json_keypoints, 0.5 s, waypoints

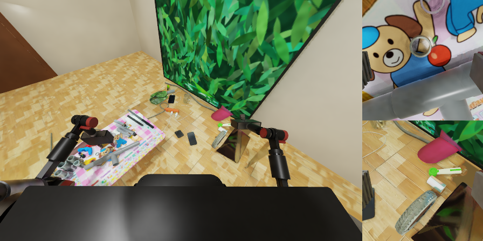R 617 -405 159, 76 -2 -64, -1 -100 2, 70. L 455 504 67, 0 0 -100, 14 -99 0, 70. Base. Camera 108 0 811, 61 -1 -79, 0 -100 1
{"right": {"points": [525.3, -402.9, 236.5, 617.7, -360.3, 158.5, 616.6, -450.3, 160.0]}, "left": {"points": [455.0, 504.5, 186.5, 461.1, 459.4, 66.7, 448.8, 548.6, 66.4]}, "base": [0.0, 0.0, 0.000]}

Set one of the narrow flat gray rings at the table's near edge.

{"right": {"points": [525.3, -402.7, 236.5, 617.7, -360.2, 158.6, 616.5, -450.2, 160.0]}, "left": {"points": [453.7, 506.1, 181.5, 458.2, 477.0, 61.5, 449.8, 534.7, 61.4]}}
